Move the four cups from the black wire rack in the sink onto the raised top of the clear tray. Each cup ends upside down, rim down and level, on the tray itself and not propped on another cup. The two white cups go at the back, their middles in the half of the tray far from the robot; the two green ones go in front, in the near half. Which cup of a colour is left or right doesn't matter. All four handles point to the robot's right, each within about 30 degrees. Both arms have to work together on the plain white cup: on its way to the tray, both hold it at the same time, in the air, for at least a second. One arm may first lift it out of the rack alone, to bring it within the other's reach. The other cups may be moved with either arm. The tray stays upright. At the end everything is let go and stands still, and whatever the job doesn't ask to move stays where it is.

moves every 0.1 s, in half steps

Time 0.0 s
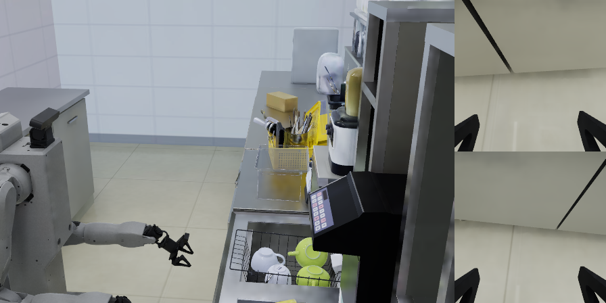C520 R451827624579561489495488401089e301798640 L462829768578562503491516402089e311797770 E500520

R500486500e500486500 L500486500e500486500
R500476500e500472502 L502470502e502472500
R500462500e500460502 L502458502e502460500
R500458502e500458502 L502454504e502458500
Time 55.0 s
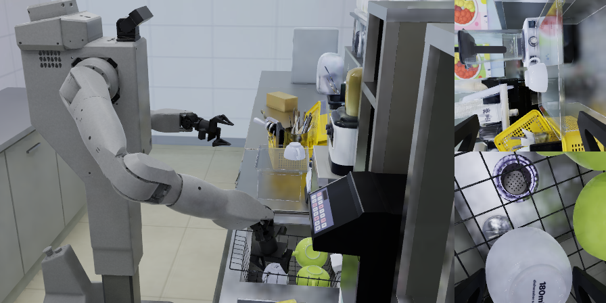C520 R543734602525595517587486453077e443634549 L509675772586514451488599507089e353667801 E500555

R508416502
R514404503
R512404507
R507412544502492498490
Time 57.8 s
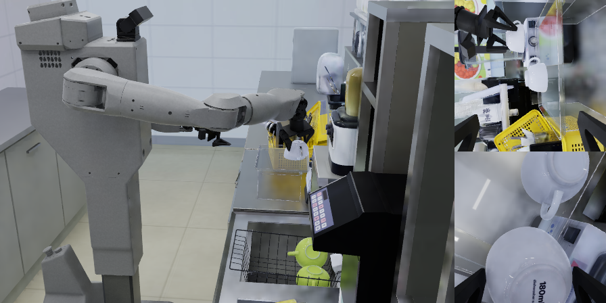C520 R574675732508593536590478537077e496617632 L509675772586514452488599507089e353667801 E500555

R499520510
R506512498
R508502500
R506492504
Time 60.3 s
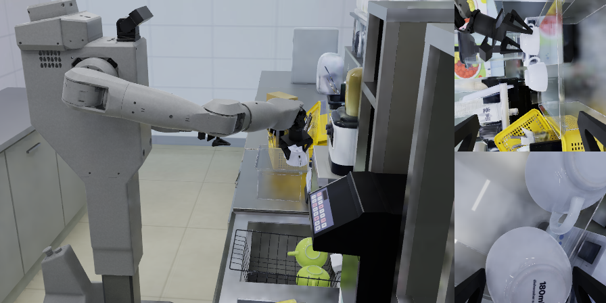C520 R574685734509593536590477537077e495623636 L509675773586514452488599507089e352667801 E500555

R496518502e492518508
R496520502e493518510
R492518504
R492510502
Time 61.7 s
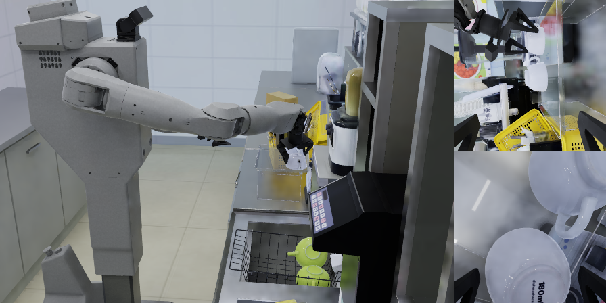C520 R573688734508593536590478537088e494625637 L509675773586514452488599507089e352667801 E500555

R498460492
R497434484
R504420472
R495444446506516504489
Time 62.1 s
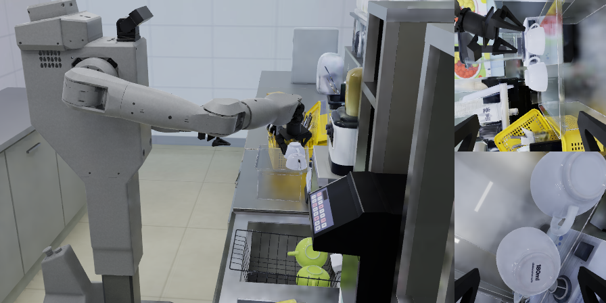C520 R571677733508593537590478537086e495622631 L509675773586514452488599507089e352667801 E500555

R491474440508522506489
R475502421511526511493
R478518425507522512500
R458516400517534517487e457562382
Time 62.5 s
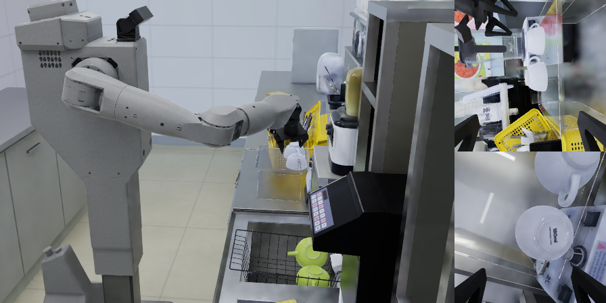C520 R567675722509590543596481521074e492625615 L509675773586514452488599507089e352667801 E500555

R447512375523548523487e429582354
R423512350532560528478e400602325
R417528314532568532487e369612311
R412538293534576536478e339622309
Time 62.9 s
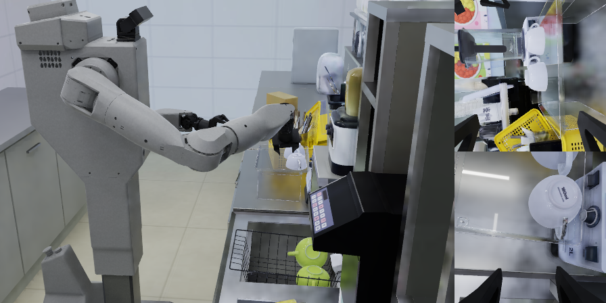C520 R560674707512583554599490494045e482637597 L509675773586514452488599507089e352667801 E500555

R405542281538580540486e311628315
R411552269540586542490e290628330
R416566252543592546500e268626339
R423590234547600549500e251620350
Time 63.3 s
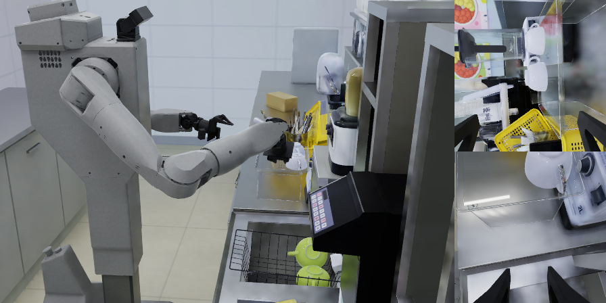C520 R554676691517575563595504469033e467649582 L509675773586514452488599507089e352667801 E500555

R431610211549608553500e237612359
R438630191553614557500e228602365
R441646169556622563500e220588372
R444660153560628567500e219574378
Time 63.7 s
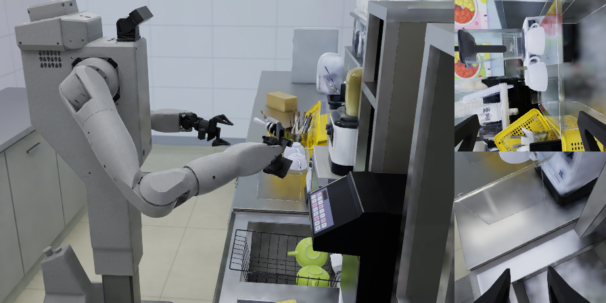C520 R552682674525568569584521450033e451658574 L509675773586514452488599507089e352667801 E500555

R445672135562636569500e219560384
R449680128564638570500e227546393
R450684124564640570500e240534403
R462694146564638570500e269534425
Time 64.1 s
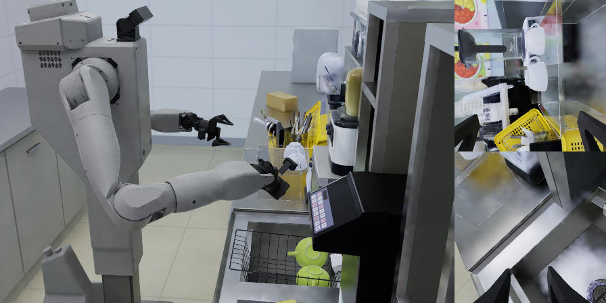C520 R550691655535560572563541434033e435664567 L509675773586514452488599507089e352667801 E500555

R473702169562636571500e301534449
R487704210556626565500e338536473
R496702256550614561500e376538495
R501682314539590550500e416534507
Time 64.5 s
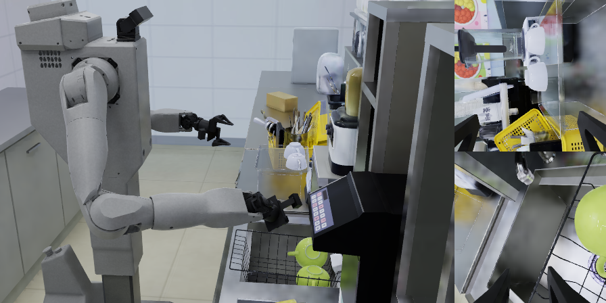C520 R553708629553554565522566428033e421669565 L509675773586514452488599507089e352667801 E500555

R501650380526562537500e455526517
R498594458509526520500
R506522526
R518488527
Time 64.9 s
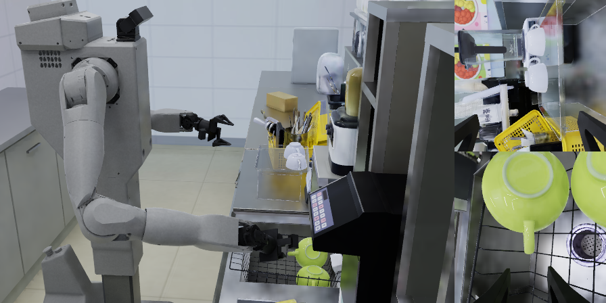C520 R552726619558557558498572431033e416673567 L509675772586514451488599507089e353667801 E500555

R514488507
R506498496e507488492
R502498496e505488490
R502496494
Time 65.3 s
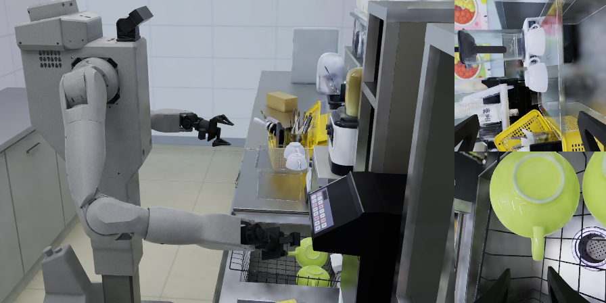C520 R553726620558556559499573431033e418672567 L509675772586514451488599507089e353667801 E500555

R502494492
R504494492
R502496494
hold
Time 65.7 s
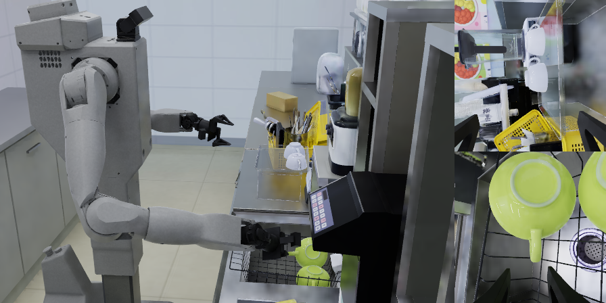C520 R553725619559556558499572431033e418672567 L509675772586514451488599507089e353667801 E500555

hold
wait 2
R508510506506494500500
R514522507510490499500
R516524503506492500500
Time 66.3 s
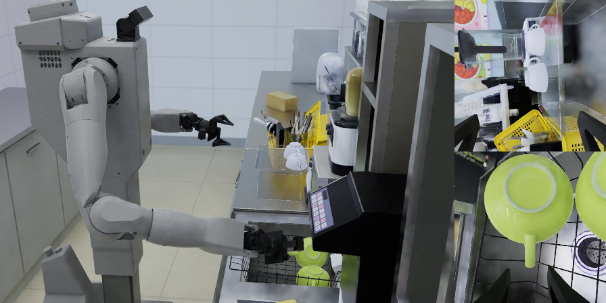C520 R555728618557553562502575434033e421672568 L509675772586514451488599507089e353667801 E500555

R513516515504496500500
R511510521
R511510521504498500500e522494507
R507504518e518490499
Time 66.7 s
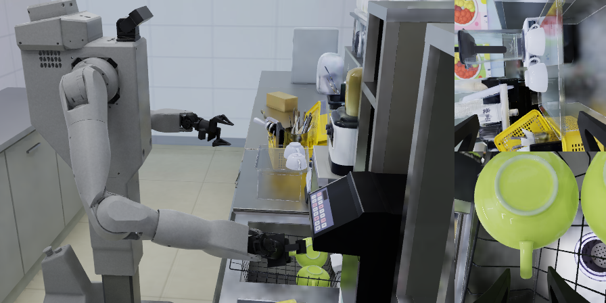C520 R557732622555552565503577436033e424672570 L509675772586514451488599507089e353667801 E500555

R508498507
R514496501
R514500505
R511504511
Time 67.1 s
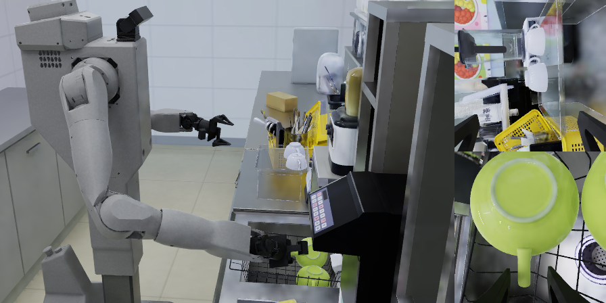C520 R559732622556552565503577436033e426672570 L509675772586514451488599507089e353667801 E500555

R507500516
R503500514
R500500508e506492498
R500500504e506492496
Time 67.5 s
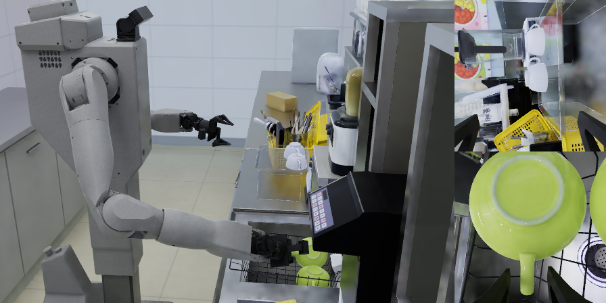C520 R559733624555552565503577436033e427672571 L509675772586514451488599507089e353667801 E500555

R500496502
R502492496
hold
hold
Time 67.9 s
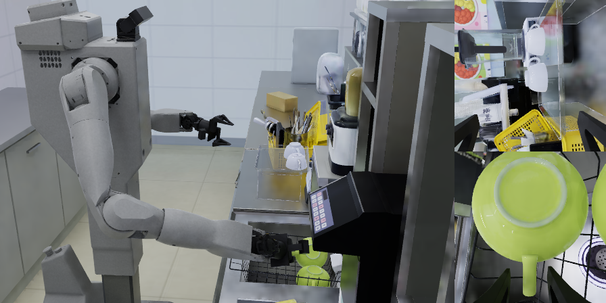C520 R560732624556551565503577436033e427672571 L509675772586514451488599507089e353667801 E500555

hold
hold
hold
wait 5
R500498500500500500466
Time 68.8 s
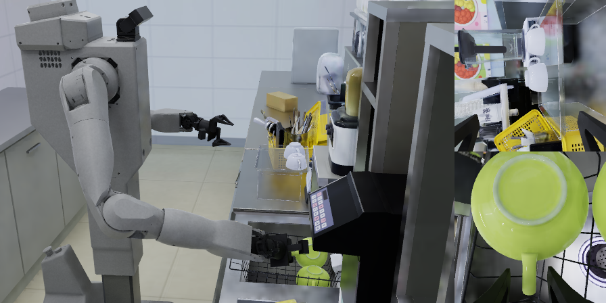C520 R559732624556551565503577436026e427672571 L509675772586514451488599507089e353667801 E500555

R500498500500500500466
R500498500498500500480
R500498500498500500489
R500496500500500500489
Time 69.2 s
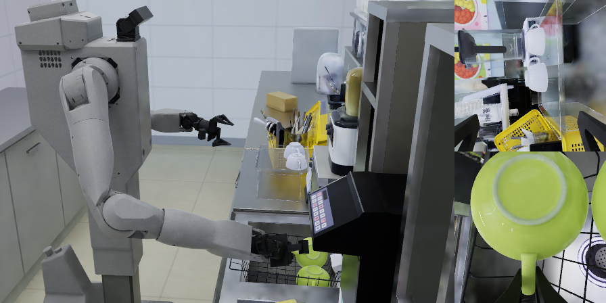C520 R559732624556552565503577436011e427672571 L509675772586514451488599507089e353667801 E500555

R500496500500500500489
R498478496
R498458492
R484428495
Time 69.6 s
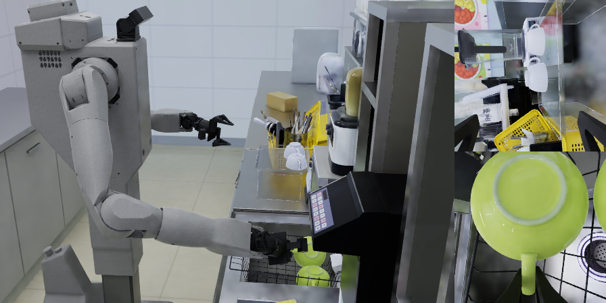C520 R558730624555554564502576435011e425670568 L509675772586514451488599507089e353667801 E500555

R479402491
R466386506502492494490
R455390521498486492490
R442400564491470487490
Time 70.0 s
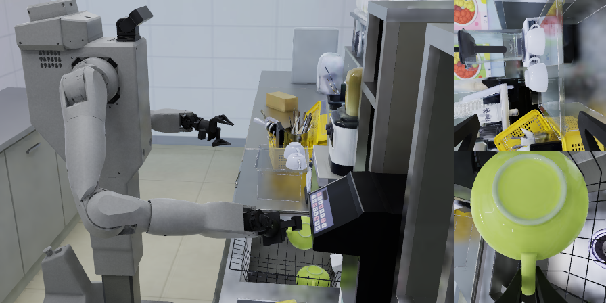C520 R551711626552554566509574433011e420665560 L509675772586514451488599507089e353667801 E500555

R436406598485458481490
R435406616483452477490e520456469
R439398622484450475490e532454474
R451396617482450473490
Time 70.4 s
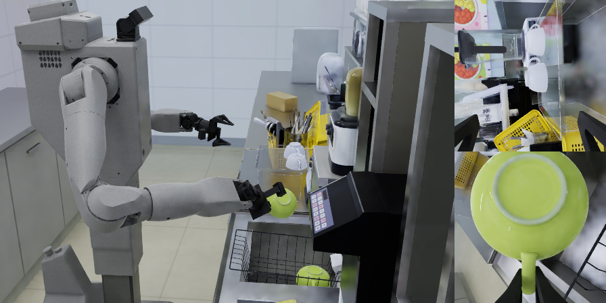C520 R535698648535557574540562433011e423659556 L509675772586514451488599507089e353667801 E500555

R469398610482454471490
R488412627484454475490
R497424644487452477490e611476543
R522434659486454475490e638470564
